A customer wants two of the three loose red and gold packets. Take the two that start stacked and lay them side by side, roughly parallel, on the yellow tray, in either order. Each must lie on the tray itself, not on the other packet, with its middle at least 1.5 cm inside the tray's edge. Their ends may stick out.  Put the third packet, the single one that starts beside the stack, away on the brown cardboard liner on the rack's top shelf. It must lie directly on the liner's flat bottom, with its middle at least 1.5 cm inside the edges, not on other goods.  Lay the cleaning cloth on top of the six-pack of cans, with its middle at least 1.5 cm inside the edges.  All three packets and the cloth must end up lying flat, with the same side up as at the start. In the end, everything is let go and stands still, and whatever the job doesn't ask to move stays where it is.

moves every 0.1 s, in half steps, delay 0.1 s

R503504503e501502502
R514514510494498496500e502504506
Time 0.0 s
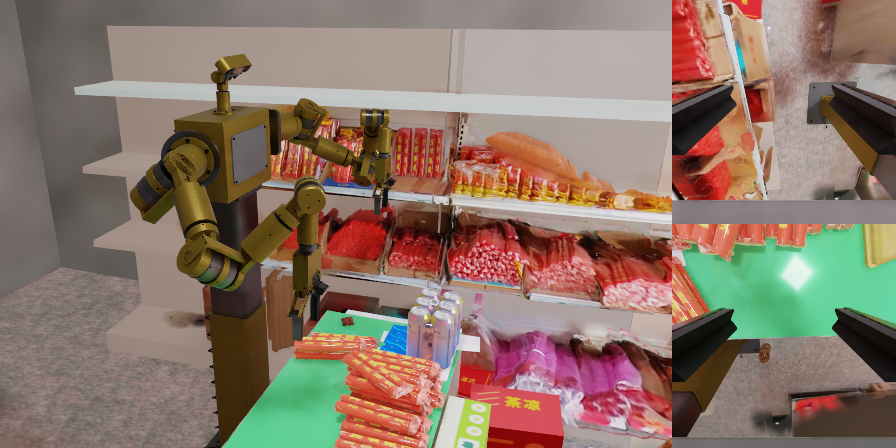C520 R482689576497600499464498407092e437637558 L546689806497600498465498406091e535642851

R527532520489498493500e504510511
R536546536486494490500e507514519
R542554551484490487500e509518524
R544560567486486484500e510520526
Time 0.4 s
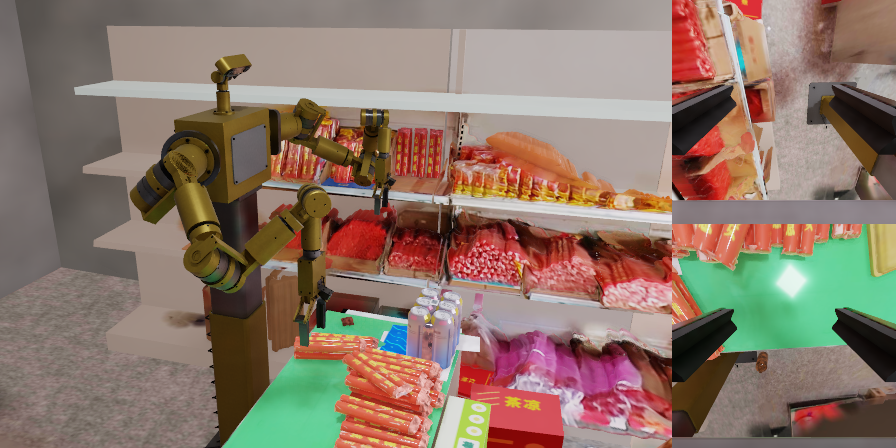C520 R487698581502600491464492407092e438639561 L546689806497600498465498406091e535642851

R542562587487484481500e510520528
R536560604492480477500e510518528
R529554621497476475500e510518526
R515550629501474478500e510516526
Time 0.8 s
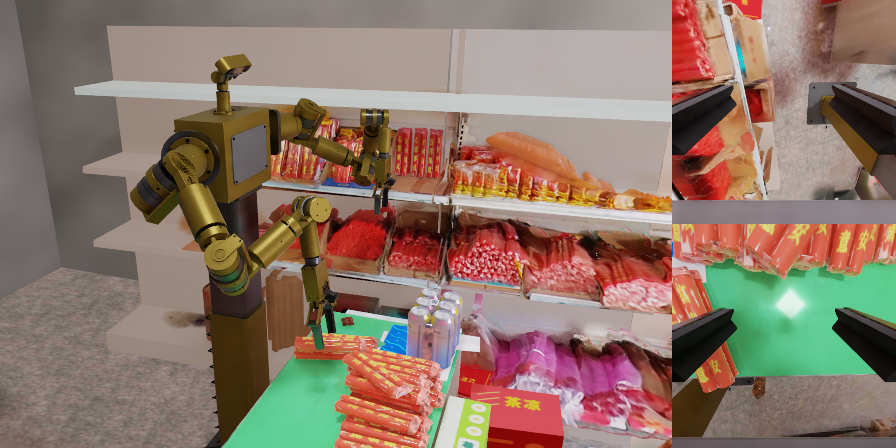C520 R495711599518597484472489405092e439643566 L546689806497600498465498406091e535642851

R501542632506472481500e512512526
R489532627508474482500e508510521
R480522609510478486500e509508518
R480514586509480490500e507504512
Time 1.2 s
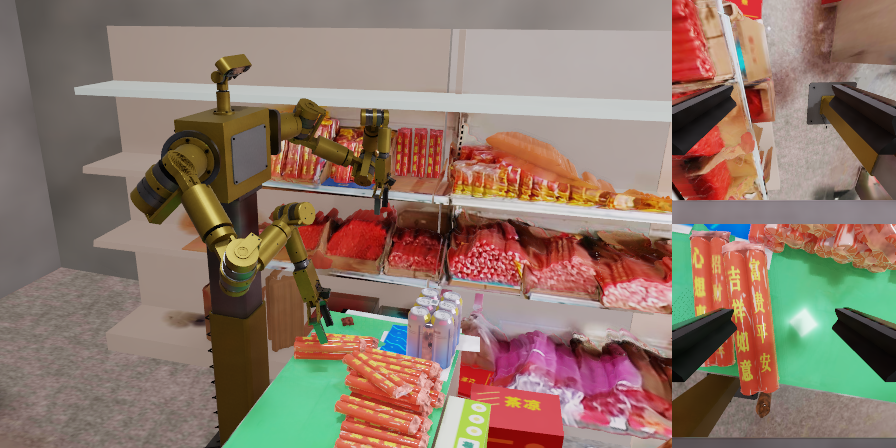C520 R495720625533594492487496401092e441646571 L546689806497600498465498406091e535642851

R487506552505488496500e505502507
R495500521e504500505
R503496508
R503496501
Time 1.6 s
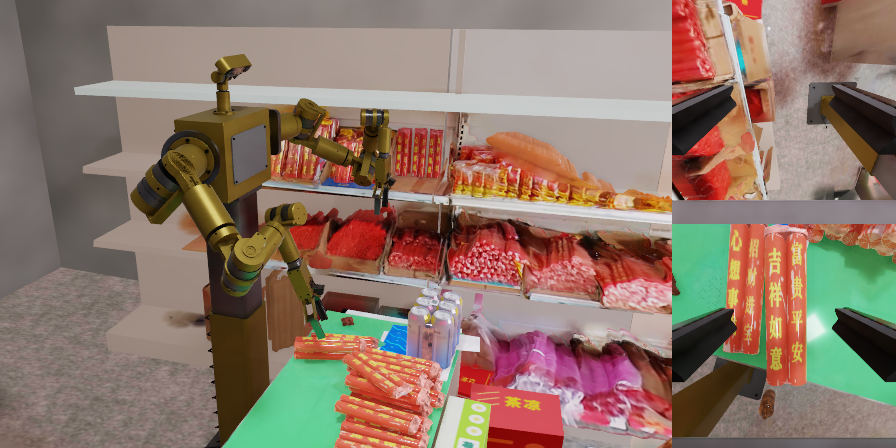C520 R493722634536593497494500400092e441647573 L546689806497600498465498406091e535642851

R503496501
R503496503
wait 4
R499512498500500500487
R499524498500500500487
R497530497500500500490
R495532498e493494488
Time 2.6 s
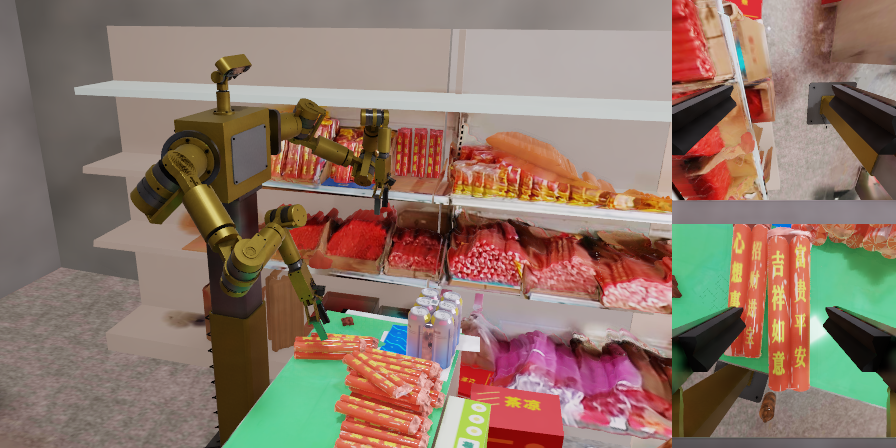C520 R494723635538593498494500400078e441647572 L546689806497600498465498406091e535642851

R494532496e497490486
R500526494
R499522496
R499518498
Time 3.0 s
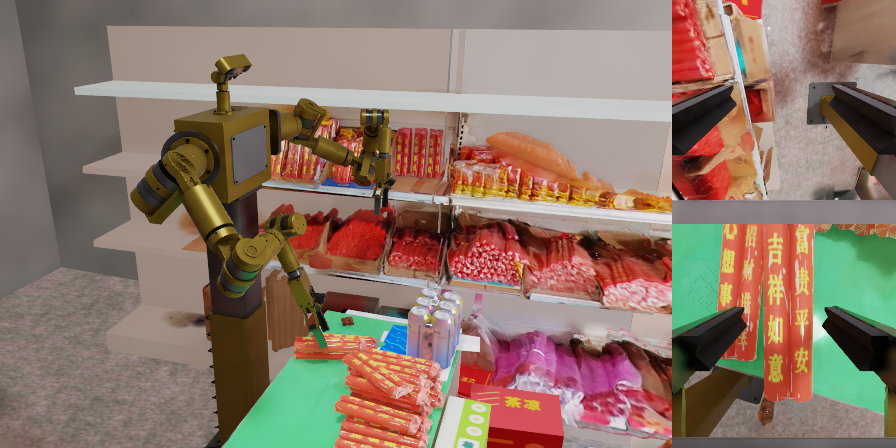C520 R493729634538593498495500400077e440647571 L546689806497600498465498406091e535642851

R497514499e502490493
R497508499e508484493
R504500499499498498465
R502500499499498498465
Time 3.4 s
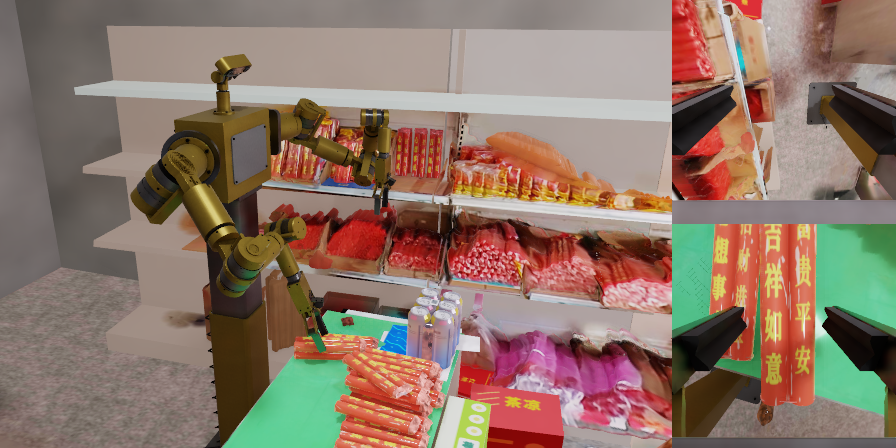C520 R493732634537593498495500400072e440646571 L546689806497600498465498406091e535642851

R499500498500500500475
R500500500500500500489
R502500499500500500489
R500500500500500500489
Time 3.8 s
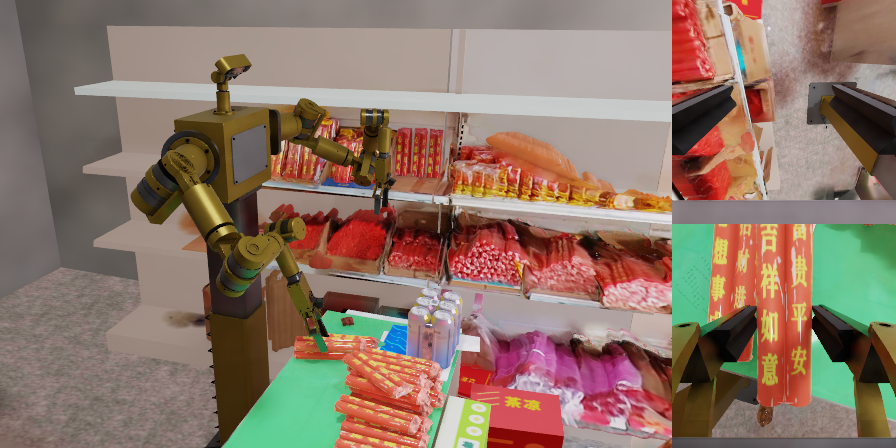C520 R493732634538593498495500400054e440645570 L546689806497600498465498406091e535642851

R500470500
R498440501
R504418475502502499490
R506410447501506497490
R509414420499510496490e501388434
